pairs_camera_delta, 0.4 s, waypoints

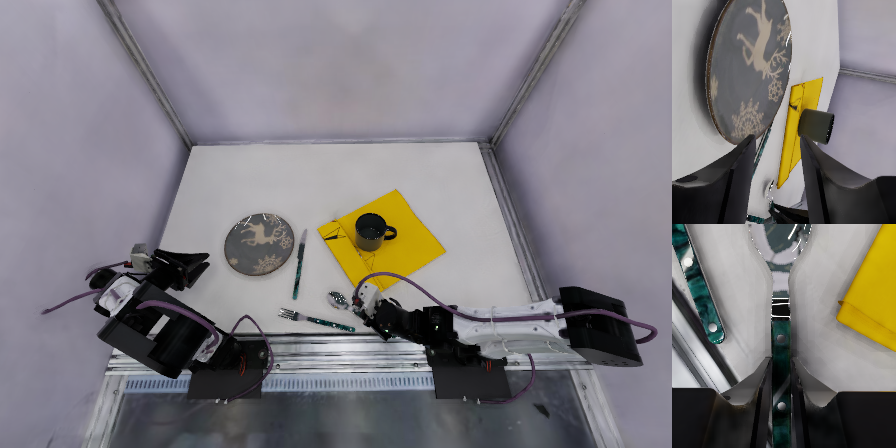R 89 256 818, -60 2 80, 54 -73 41, 14. L -356 97 807, 37 -53 76, 25 -74 -63, 33. Camera 855, -2 -51 -86

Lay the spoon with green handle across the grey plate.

R: position x=+0 y=-11 z=-24 rotation rx=-1.2 ry=+0.7 rz=-0.6 grip=-14 | L: grip=-1
